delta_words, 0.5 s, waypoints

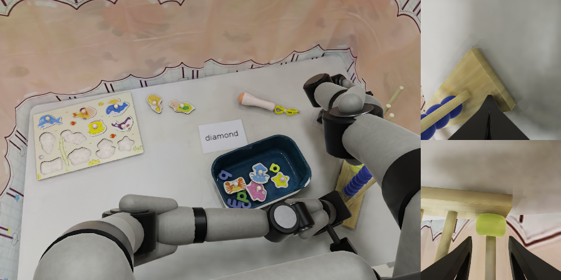R 430 830 468, 64 67 -38, 42 11 90, 37. L 302 851 246, 55 80 22, -75 60 -28, 0. Camera 871, 0 88 47, 100 0 0

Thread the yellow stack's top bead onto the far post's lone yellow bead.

R left 26 up 27 away 10 tipaway 0 open 1 L left 4 down 5 near 2 tipnear 1 tipleft 1
